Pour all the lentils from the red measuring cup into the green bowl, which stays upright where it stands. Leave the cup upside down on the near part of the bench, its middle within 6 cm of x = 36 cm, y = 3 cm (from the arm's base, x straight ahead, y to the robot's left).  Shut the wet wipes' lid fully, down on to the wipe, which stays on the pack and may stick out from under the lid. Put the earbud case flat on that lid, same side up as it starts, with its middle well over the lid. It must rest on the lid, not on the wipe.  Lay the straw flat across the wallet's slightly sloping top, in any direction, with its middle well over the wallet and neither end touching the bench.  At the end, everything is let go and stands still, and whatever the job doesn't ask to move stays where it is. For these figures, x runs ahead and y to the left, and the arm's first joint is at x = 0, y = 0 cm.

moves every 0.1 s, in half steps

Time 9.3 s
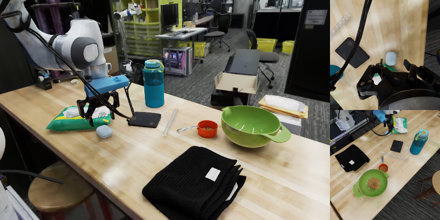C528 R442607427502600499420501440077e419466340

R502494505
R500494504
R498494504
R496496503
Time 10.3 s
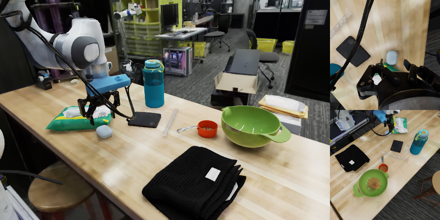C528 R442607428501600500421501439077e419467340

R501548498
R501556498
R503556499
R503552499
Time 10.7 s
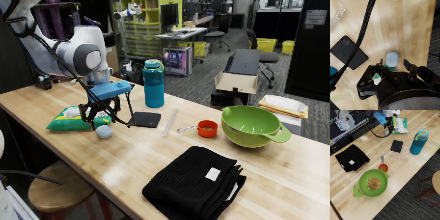C528 R442613427500600500420500439077e421468344

R503548499
R504546500
R505534498499500497482
R507524499499500497482
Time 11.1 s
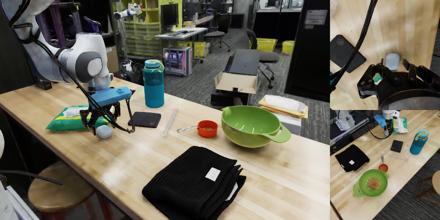C528 R441617427499600500421499439068e423469347

R507516499499500497486
R506512501
R506510501
R506510501
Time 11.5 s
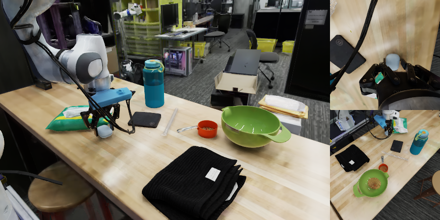C528 R442618427499600500421499439059e423470348

R506510501
R504508500
R504506500
R504502502
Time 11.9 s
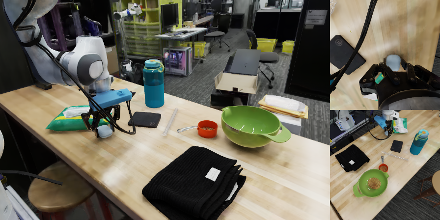C528 R442619427500600500421500439059e423470349

hold
R501498503501502498460
R499498502500502500460
R497500501500500500460
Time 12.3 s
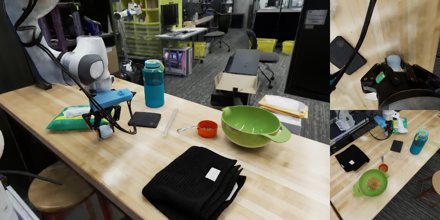C528 R443619427500600500420500440049e424470349

R497500501500500500460
R497500501500500500460
R497500501500500500460
hold
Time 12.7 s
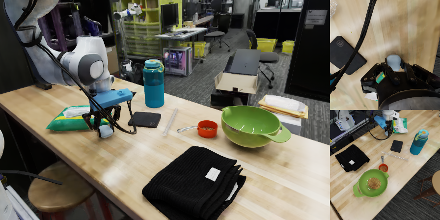C528 R443619427500600500420500440049e424470349

hold
hold
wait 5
R498480490
R501460480
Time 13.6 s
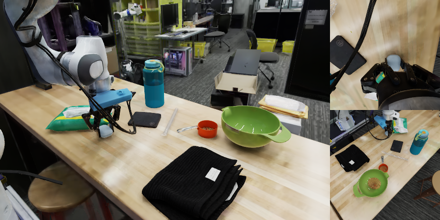C528 R443619428501600500420500440049e423470348

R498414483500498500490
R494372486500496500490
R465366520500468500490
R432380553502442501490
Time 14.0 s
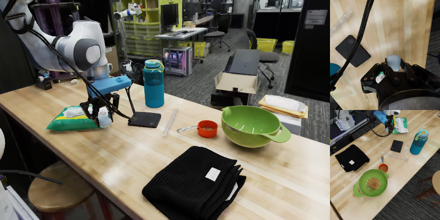C528 R442606430502600500424502435048e419467342

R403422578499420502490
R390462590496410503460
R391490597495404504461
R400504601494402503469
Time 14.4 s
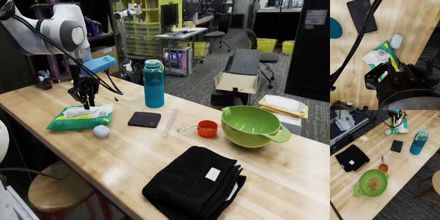C528 R425597443502600503458504409021e416467342

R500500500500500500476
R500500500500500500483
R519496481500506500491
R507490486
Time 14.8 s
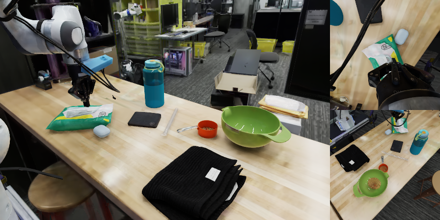C528 R423599446501600502463503407000e417468346

R504490488
R504490488
R507474483501500498514
R511456479501504498505
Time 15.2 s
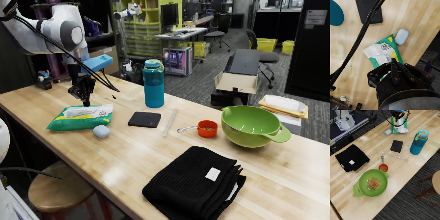C528 R423598447502600503463503407008e416468345

R537456450500522500531
R561462417497540501523
R586484387496558503540
R598500371494568503540
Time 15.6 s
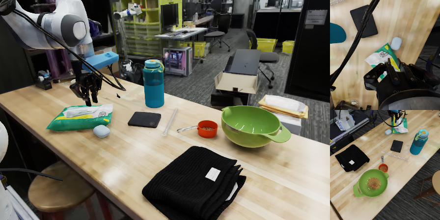C528 R433594439502600502446503416034e416466338

R575536390495556504540
R546564420496540503538
R515568454501522503528
R499564477501512503518
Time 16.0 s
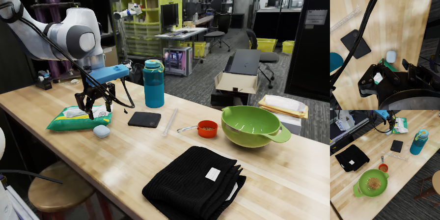C528 R441601427502600500431501428073e416465335

R496542491501506503508
R499524497
R500512500
R500506500
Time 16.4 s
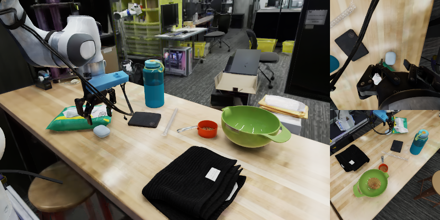C528 R440605426501600500430501429076e417466337

hold
hold
hold
hold
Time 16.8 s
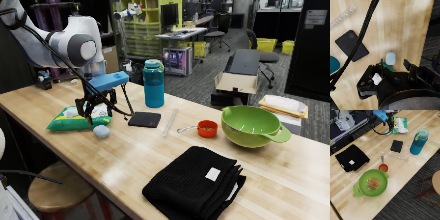C528 R441605426501600500429501430076e417466337

hold
hold
hold
hold
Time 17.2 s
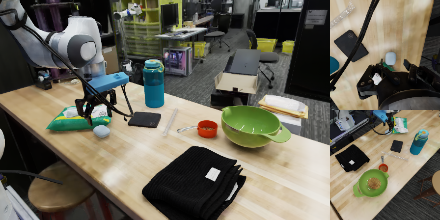C528 R440606426501600500429501430076e418466338

hold
hold
hold
R496520500500506500500
R490540502500514500500
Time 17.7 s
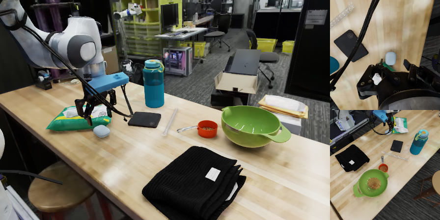C528 R440606426501600501428501431076e418466338

R488552501498516499500
R490556502498512499500
R494550503498508499500
R500544504
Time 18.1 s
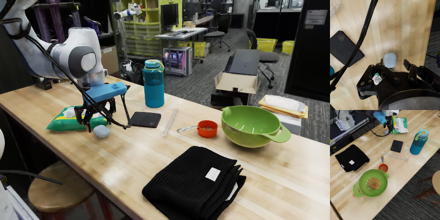C528 R438613426500600501424500435076e420467343

R503538504
R504536502
R505524503497500496483
R505514503497498496483
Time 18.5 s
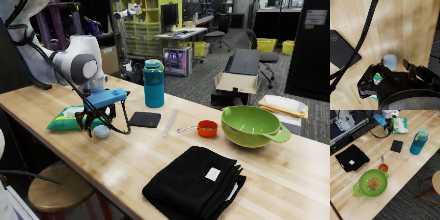C528 R437618426499600500423500436067e422469347

R507506504498498495486
R509502505
R509500505
R507500504
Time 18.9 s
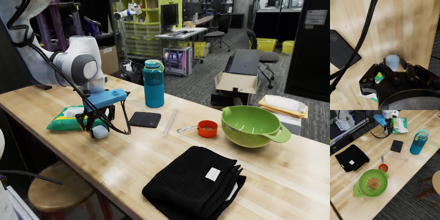C528 R438619426500600500423501436059e422469348

R507500504
R504502505
R503502504
hold
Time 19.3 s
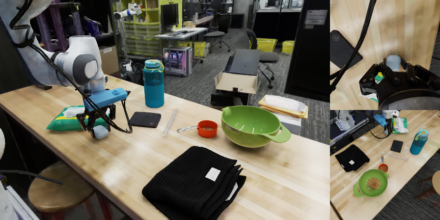C528 R439619427502600500423501436059e422470348

hold
R498500499499500502460
R498498499499500502460
R499498497499500502460
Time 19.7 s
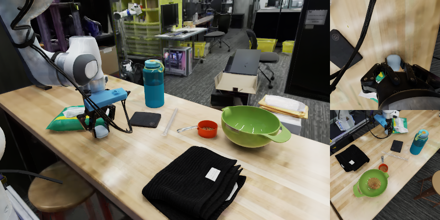C528 R438619427502600500424501436049e422470348

R499498497499500502460
R499498497499500502460
R499498497499500502460
hold
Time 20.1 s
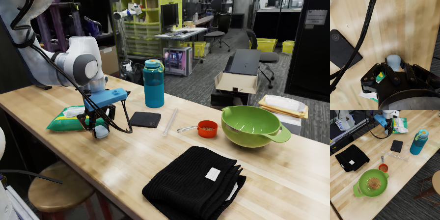C528 R438619427502600500423501436049e422470348

hold
hold
hold
hold
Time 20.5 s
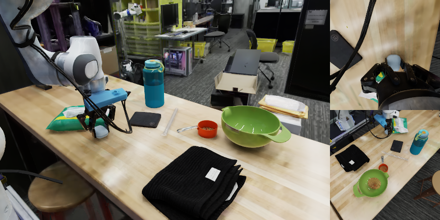C528 R438619427501600500423501436049e422470348

hold
hold
hold
R501484494
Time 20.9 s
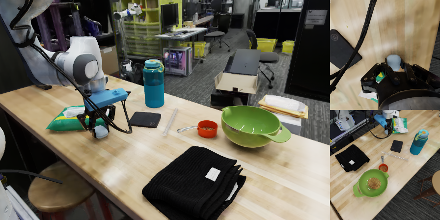C528 R438619427501600500423500436049e422470348

R502468488
R502438488
R503410490
R493390505504490497490
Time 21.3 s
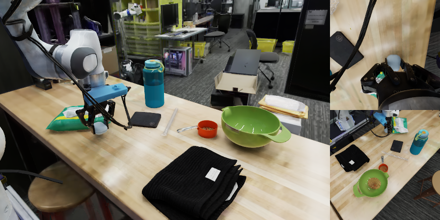C528 R439613426500600499424499435049e420468343

R481380519504480497490
R454408550504458497490
R432440575503438499490
R417474595500424500490
